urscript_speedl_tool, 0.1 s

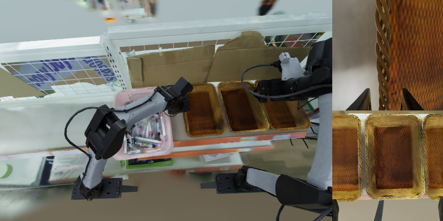R 348 485 302, -4 89 45, 100 1 7, 97. L 69 730 364, 35 90 25, 92 -38 8, 31. Camera 790, -2 90 44, 100 2 0

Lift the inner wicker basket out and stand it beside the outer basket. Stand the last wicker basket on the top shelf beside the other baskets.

speedl(in_tool([0.000, 0.000, 0.000, 0.00, 0.00, 0.00]), a=5) # right
rq_move(0) # right
speedl(in_tool([0.036, 0.034, -0.158, 0.00, 0.00, 0.00]), a=5) # left
rq_move(162) # left
